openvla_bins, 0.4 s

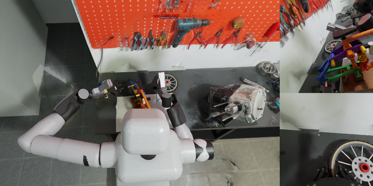R 131 -71 1285, -13 -43 89, 99 -11 10, 19. L -125 -40 1123, 75 -23 62, 39 91 -13, 20. Camera 1152, 1 -47 -88

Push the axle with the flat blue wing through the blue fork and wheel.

117 112 98 125 105 139 0 98 127 150 112 132 110 76
